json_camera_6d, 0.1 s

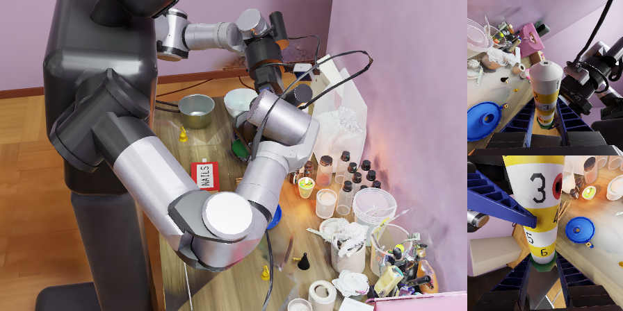R 24 -20 1282, -19 9 98, 57 82 3, 46. L 100 -69 1270, 17 83 -53, -38 -44 -81, 40. Camera 1110, 0 -74 -67
{"right": {"position": [0.024, -0.020, 1.282], "rotation": [0.800, -0.561, 0.212, 0.568, 0.822, 0.034], "gripper": 0.046}, "left": {"position": [0.100, -0.069, 1.270], "rotation": [0.908, -0.342, -0.243, -0.383, -0.440, -0.812], "gripper": 0.040}}

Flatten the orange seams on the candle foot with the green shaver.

{"right": {"position": [0.024, -0.021, 1.282], "rotation": [0.817, -0.538, 0.205, 0.564, 0.820, -0.099], "gripper": 0.000}, "left": {"position": [0.098, -0.068, 1.269], "rotation": [0.918, -0.326, -0.226, -0.337, -0.340, -0.878], "gripper": 0.000}}
